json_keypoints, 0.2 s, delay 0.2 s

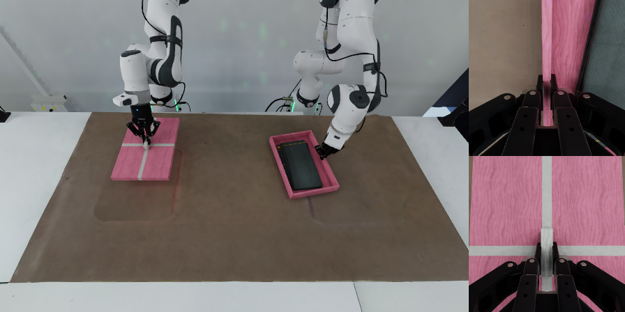R 424 -383 120, 46 2 -89, -1 -100 -3, 15. L 447 386 45, -3 -1 -100, 18 -98 1, 9. Camera 1056 -56 894, -58 4 -81, 2 100 3
{"right": {"points": [369.1, -385.4, 226.7, 424.4, -365.8, 120.5, 423.9, -401.0, 119.6]}, "left": {"points": [449.7, 387.5, 164.7, 449.2, 371.4, 44.9, 443.9, 400.3, 44.6]}}

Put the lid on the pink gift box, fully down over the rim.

{"right": {"points": [379.8, -316.6, 242.3, 434.2, -305.8, 135.4, 434.4, -325.9, 135.4]}, "left": {"points": [446.0, 379.7, 155.3, 448.1, 369.3, 35.4, 444.1, 389.2, 35.3]}}
